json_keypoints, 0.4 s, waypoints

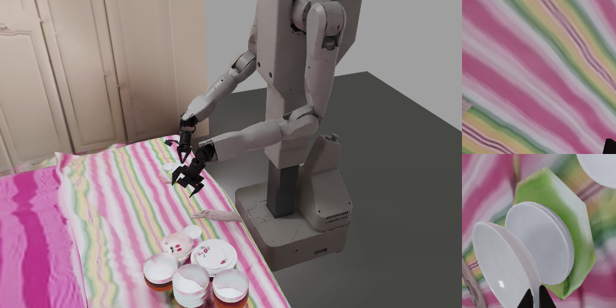R 494 -164 74, 35 58 -74, -47 -57 -67, 4. L 579 159 162, 48 -13 -87, 62 -65 44, 89. Base. Camera 892 1557 1315, -30 -77 -56, -93 36 0
{"right": {"points": [452.0, -232.6, 162.9, 499.5, -156.6, 82.1, 488.2, -170.4, 66.1]}, "left": {"points": [521.1, 174.6, 266.4, 613.0, 124.0, 186.5, 545.2, 194.7, 138.3]}, "base": [0.0, 0.0, 0.000]}

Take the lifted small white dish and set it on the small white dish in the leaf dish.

{"right": {"points": [450.1, -227.4, 136.2, 497.0, -152.1, 54.7, 486.8, -164.5, 40.2]}, "left": {"points": [521.5, 173.9, 266.7, 613.4, 123.7, 186.4, 544.7, 194.9, 138.4]}, "base": [-0.1, 0.0, 0.000]}
